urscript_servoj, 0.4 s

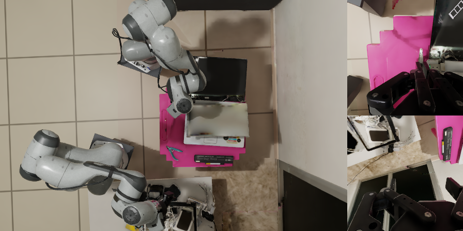R joints -4 -63 -7 -161 -2 125 -7, 345 -362 393, 47 2 -88, 0 100 2, 87. L joints -55 -21 21 -170 22 143 17, 239 136 99, -2 13 -99, 94 33 3, 7. Camera 183 36 2012, 2 0 -100, 94 33 2
servoj([-0.0755, -1.1043, -0.1198, -2.8032, -0.0317, 2.1767, -0.1232]) # right
rq_move(1) # right
servoj([-0.9684, -0.3670, 0.3700, -2.9667, 0.3819, 2.4945, 0.3019]) # left
rq_move(235) # left

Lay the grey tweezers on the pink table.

servoj([-1.0649, -0.3116, 0.2219, -2.9709, 0.3335, 2.5754, 0.0272]) # left
rq_move(255) # left
